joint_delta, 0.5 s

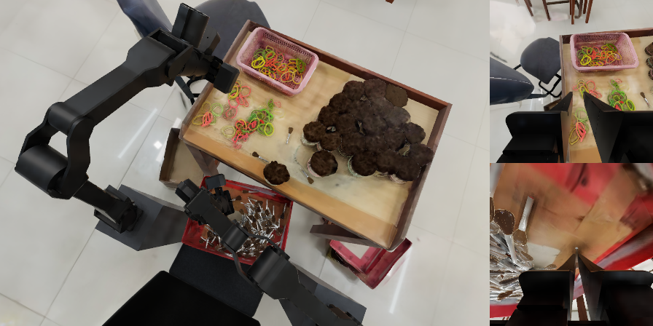R joints 75 150 98 -43 22 -55, 172 84 14, 33 -18 -93, 74 66 13, 2. L joints -6 98 78 -33 1 0, 450 258 307, 59 -8 -80, -12 -99 1, 17. Camera 106 10 921, 22 9 -97, 44 -90 1

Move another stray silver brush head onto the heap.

R514370369466485608498 L500500500500500500501
